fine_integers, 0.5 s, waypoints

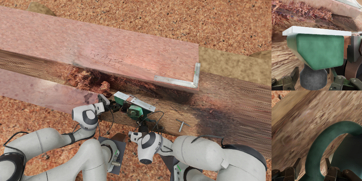R 288 96 33, 65 17 -74, 43 73 54, 51. L 358 303 46, 42 -67 -62, -43 -74 51, 66. Camera 277 147 1053, 21 5 -98, 23 -97 0
28780,9644,3340,8246,23428,5338,5115,35778,30278,4589,23261,-3496,7398,6598

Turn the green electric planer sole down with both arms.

28397,9374,3206,8286,23483,5295,5174,35444,30267,4520,23318,-3542,7311,6543
